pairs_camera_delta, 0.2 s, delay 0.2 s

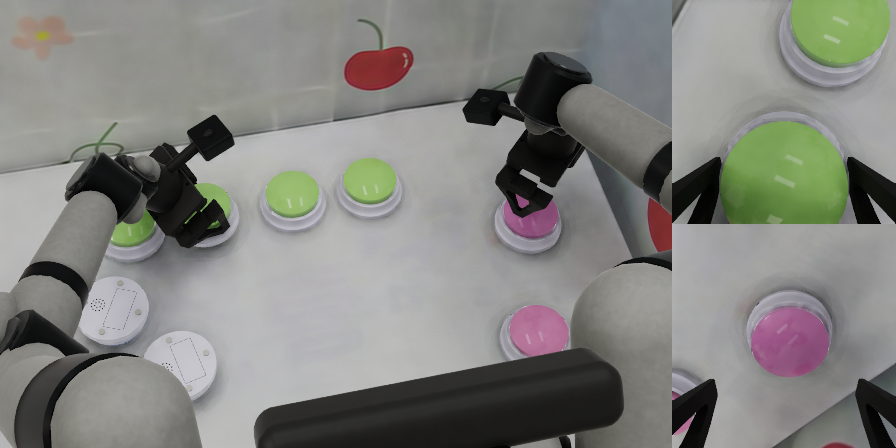R 250 -49 1243, -1 54 84, 56 -69 45, 89. L -169 -23 1290, 44 20 87, 58 68 -45, 78. Camera 1109, 0 -55 -83

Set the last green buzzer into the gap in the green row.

R: position x=+2 y=+8 z=+9 rotation rx=+0.1 ry=+0.1 rz=-0.1 grip=+1 | L: position x=+1 y=+0 z=+8 rotation rx=+0.4 ry=+0.0 rz=-0.4 grip=-41
